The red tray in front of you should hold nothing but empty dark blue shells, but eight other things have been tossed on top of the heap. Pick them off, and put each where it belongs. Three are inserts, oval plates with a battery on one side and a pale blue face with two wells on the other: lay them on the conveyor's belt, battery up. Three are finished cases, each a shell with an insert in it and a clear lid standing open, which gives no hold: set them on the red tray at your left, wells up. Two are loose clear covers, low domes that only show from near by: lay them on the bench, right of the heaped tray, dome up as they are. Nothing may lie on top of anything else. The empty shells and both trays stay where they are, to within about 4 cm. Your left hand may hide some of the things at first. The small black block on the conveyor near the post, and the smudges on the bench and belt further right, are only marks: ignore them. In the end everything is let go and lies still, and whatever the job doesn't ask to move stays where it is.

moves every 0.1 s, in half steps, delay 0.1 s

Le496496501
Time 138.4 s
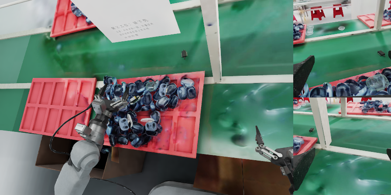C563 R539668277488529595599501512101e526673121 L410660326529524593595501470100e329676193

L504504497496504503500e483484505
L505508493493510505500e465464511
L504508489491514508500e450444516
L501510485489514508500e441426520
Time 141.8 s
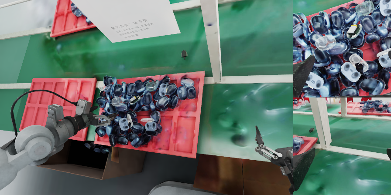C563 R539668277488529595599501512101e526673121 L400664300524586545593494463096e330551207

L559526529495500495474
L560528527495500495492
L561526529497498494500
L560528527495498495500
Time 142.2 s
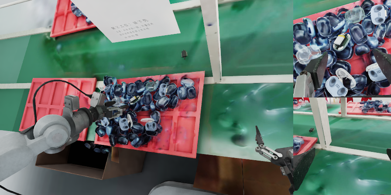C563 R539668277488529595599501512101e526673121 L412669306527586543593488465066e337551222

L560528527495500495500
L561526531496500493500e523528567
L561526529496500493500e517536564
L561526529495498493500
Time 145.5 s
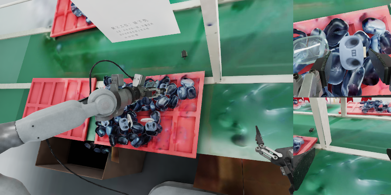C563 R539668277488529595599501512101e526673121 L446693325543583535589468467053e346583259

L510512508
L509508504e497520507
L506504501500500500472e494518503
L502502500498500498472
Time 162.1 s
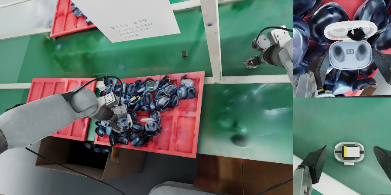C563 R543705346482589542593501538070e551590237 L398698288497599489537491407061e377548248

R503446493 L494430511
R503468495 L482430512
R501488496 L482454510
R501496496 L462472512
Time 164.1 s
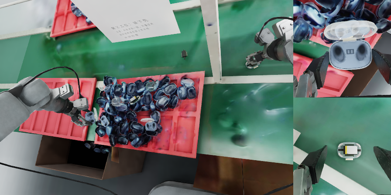C563 R543696345482589542593501538070e547581236 L366678295497599490536491407061e364542234

R504498501 L484498501
L486498501
L490500500
L496500501
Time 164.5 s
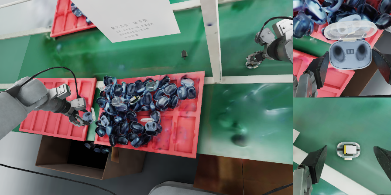C563 R543695345482589542593501538070e547580236 L363677295497599489536491407061e363542234

hold
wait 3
L492502500
L486504501502500498490
L470506502503500495490
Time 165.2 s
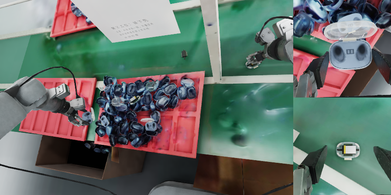C563 R544695345482589542593501538070e546580236 L362678295497599490536491407061e361543234

L456508505505500493490
L442510507504502491490
L436512506504502491490
L432514507506502491490
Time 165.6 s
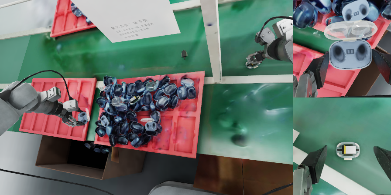C563 R544695345482589542593501538070e546580236 L353679296503600492534492406061e354545233

L432516505506502489490
L432518505504500489490
L432520507504500491490
L434522509506502491490
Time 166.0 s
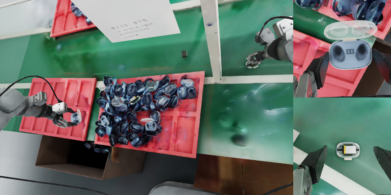C563 R544695345482589542593501538070e546580236 L340683297511599496531493405061e344551231

L434524507506502491490
L430524506506502491490
L430524506504502491490
L430522508504502491490
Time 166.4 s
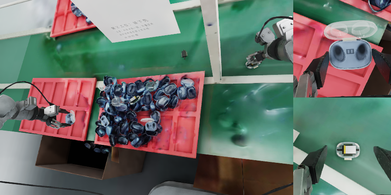C563 R544695345482589542593501538070e546580236 L327687298518598500528495404061e334559230

L431522510506502491490
L431522510506502491490
L433522509506502491490
L433522511506502491490
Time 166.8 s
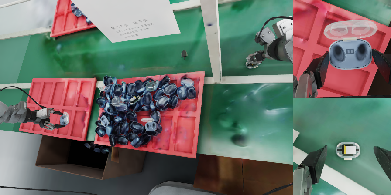C563 R544695345482589542593501538070e546580236 L313692299526597503525496403061e326569230

L433522511506502491490
L445530511506502491490
L457536510506502491490
L475524507
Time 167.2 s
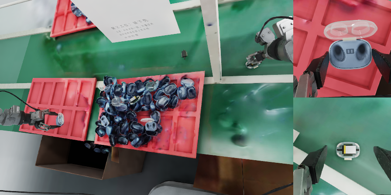C563 R544695345482589542593501538070e546580236 L302697300533594506522498402061e320581232

L485524505
L497526507504500497490
L498530502e487534498
L496524501502500498490e487530494
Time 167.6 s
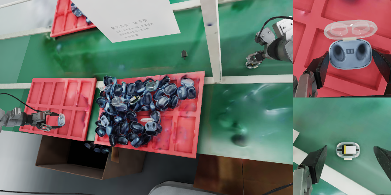C563 R544695345482589542593501538070e546580236 L299703301535593507521499402061e318588234

L501516506
L503512506
L503514504
L503514504502500498490
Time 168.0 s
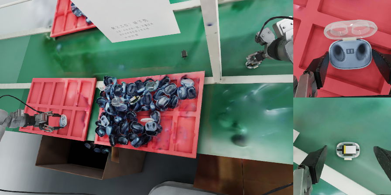C563 R544695345482589542593501538070e546580236 L299707300536593507521499402061e317592233

L501510504e493518497
L500508502e493516493
L503506504
L503504504500500500514
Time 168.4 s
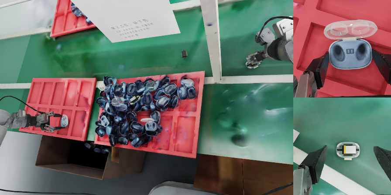C563 R544695345482589542593501538070e546580236 L299709301537593507521499402061e316594233

L500500502500500500514
L501498504500500500511
L503498504
L503500504e495506495
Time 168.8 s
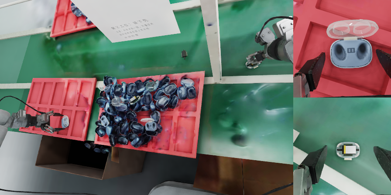C563 R544695345482589542593501538070e546580236 L299709300537593507521499402073e316595233

L503500504e495506495
L505498503
hold
hold
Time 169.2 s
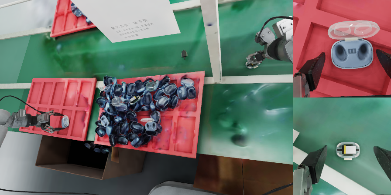C563 R544695345482589542593501538070e546580236 L299709301536593507521499402073e315595232

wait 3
L500492500
L498484500
L496464503502494498500
L496448501502488498500
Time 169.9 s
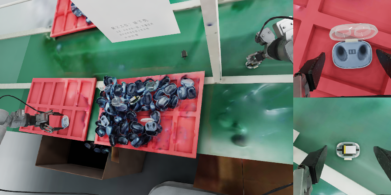C563 R544695345482589542593501538070e546580236 L299705301537592508523499403073e314593229

L498436502503480495492
L507430505505474493492
L522442508505470493494
L540454515506470491500
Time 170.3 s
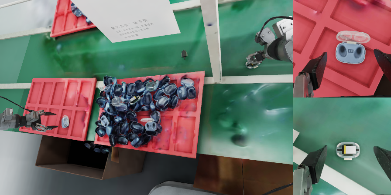C563 R544695345482589542593501538070e546580236 L299694302538591515538499408067e312588221

L560472517506470491500
L569484519504470491500
L576490516502472491500
L573488518503472493500
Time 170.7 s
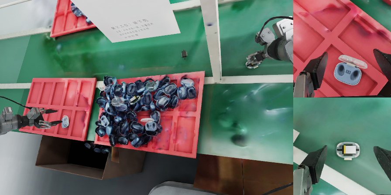C563 R544695345482589542593501538070e546580236 L310689306538588528559500419066e310583210

L574490516503472493500
L574492514503472493500
L572492512503472493500
L570492515503474493500
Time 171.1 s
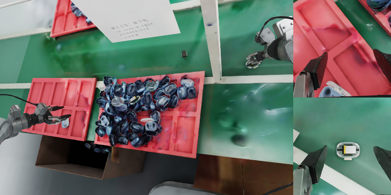C563 R544695345482589542593501538070e546580236 L323687311534586539576498435066e311577205

L572492514503474493500
L573492516503472493500
L574492516503472493500
L575490518503472493500
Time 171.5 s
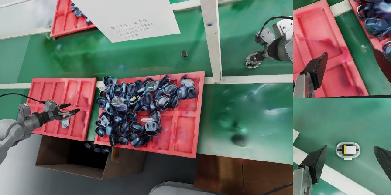C563 R544695345482589542593501538070e546580236 L336686315528583548589496454066e312575201

L579490519504472491500
L579490517504472491500
L579492517502474491500
L577492519503474493500e490534522
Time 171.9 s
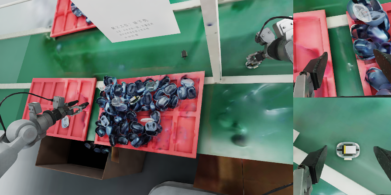C563 R544695345482589542593501538070e546580236 L350684320521581556597492476066e310579201

L551496510503486495500e498514519
L546498507503488495500
L539502513501480496500
L551500510501484494500
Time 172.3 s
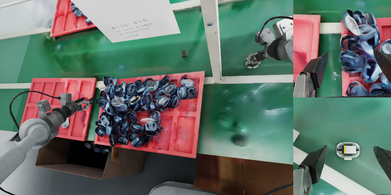C563 R544695345482589542593501538070e546580236 L359683323514579560599489490066e308584205

L541500510501488496500
L532500508502490498500
L525504503502492498500
L519502504502494500500
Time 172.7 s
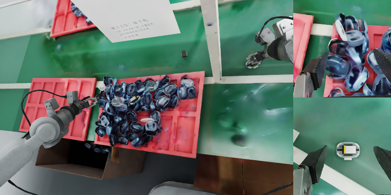C563 R544695345482589542593501538070e546580236 L367683325511578562599486500066e308588210

L515504503500494500500
L513502502
L511502502500496500500
L511502504500494500500
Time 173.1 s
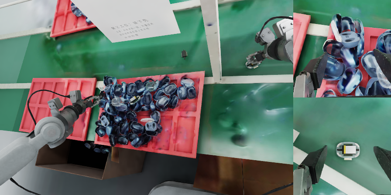C563 R544695345482589542593501538070e546580236 L369684326509577563599485504066e310587214

L513502504500496500500
L506502501
hold
hold
